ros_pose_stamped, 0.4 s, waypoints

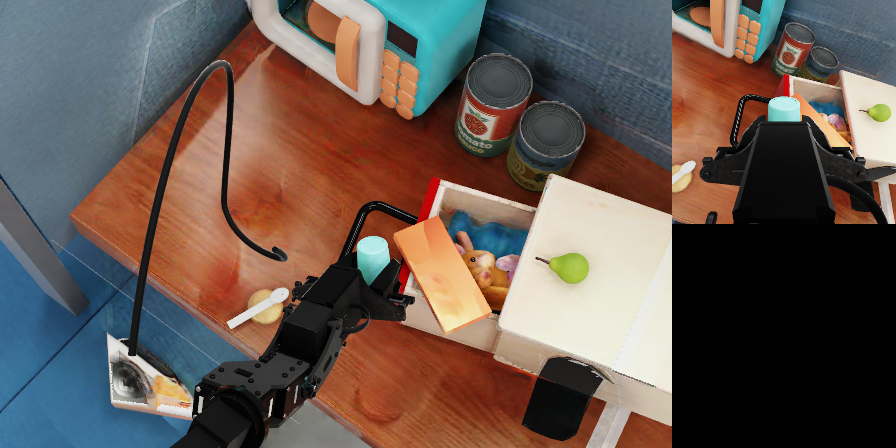R 274 29 159, 85 13 -52, 33 -89 31, 30. Camera 28 -131 915, 32 26 -91, 63 -77 0
pose: {position: {x: 0.2744, y: 0.0290, z: 0.1589}, orientation: {x: 0.841, y: 0.226, z: 0.489, w: 0.054}}
gripper: {position: 0.0299}

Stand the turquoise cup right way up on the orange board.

pose: {position: {x: 0.2812, y: 0.0200, z: 0.1646}, orientation: {x: 0.827, y: 0.339, z: 0.430, w: 0.131}}
gripper: {position: 0.0230}
